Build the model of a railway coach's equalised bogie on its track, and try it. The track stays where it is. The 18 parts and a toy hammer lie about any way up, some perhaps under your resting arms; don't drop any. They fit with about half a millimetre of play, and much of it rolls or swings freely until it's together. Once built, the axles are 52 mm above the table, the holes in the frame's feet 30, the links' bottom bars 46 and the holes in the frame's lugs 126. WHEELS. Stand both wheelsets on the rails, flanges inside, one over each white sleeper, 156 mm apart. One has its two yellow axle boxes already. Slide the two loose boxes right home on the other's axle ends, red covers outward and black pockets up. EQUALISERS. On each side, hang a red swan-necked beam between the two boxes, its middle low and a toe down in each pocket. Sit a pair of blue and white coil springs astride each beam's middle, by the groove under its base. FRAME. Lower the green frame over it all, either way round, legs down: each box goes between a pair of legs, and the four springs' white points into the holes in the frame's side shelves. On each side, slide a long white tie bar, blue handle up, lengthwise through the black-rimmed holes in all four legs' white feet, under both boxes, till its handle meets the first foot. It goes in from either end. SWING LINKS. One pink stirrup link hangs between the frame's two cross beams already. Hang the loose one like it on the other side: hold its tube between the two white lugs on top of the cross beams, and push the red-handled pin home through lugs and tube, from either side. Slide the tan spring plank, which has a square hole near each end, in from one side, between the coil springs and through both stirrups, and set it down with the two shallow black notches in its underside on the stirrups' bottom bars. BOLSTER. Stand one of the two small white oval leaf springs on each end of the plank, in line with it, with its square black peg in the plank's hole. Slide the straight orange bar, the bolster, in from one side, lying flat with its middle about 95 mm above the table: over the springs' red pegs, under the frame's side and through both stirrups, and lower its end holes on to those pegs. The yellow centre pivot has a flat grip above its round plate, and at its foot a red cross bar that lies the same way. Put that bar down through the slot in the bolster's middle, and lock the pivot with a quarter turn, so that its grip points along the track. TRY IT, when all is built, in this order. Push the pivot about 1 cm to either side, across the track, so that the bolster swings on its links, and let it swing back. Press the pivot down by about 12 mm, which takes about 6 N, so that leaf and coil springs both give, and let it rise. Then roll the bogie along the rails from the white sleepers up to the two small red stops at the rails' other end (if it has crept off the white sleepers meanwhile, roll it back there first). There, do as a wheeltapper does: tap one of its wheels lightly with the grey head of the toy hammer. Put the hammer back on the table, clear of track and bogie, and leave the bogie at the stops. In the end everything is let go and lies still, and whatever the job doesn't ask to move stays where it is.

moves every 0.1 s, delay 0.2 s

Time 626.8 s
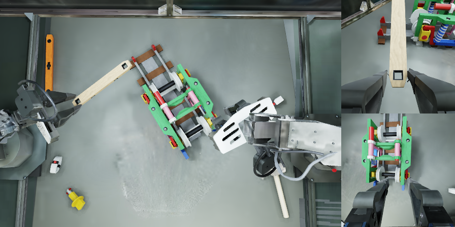C583 R537662270470593522583514555033 L447683275578549539449513585025

L513497463492505500490
L511495476495503500490
L510499476497502504490
L511501473497500506490
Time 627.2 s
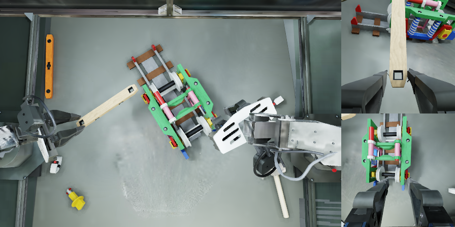C583 R537662270470593522583514555033 L449683263580552529455522586025

L513502463497502508490
L513505461500501510490
L512509465503498512490
L511510471504498510490
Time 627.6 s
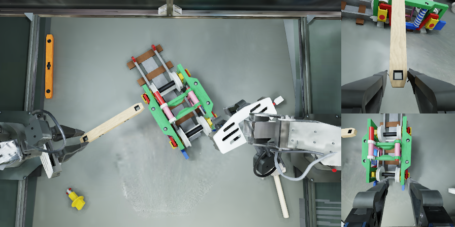C583 R537662270470593522583514555033 L452685252576560525454523586025

L510512480507497510490
L510513487508497509490
L509513490508498508490
L507508493505499504490
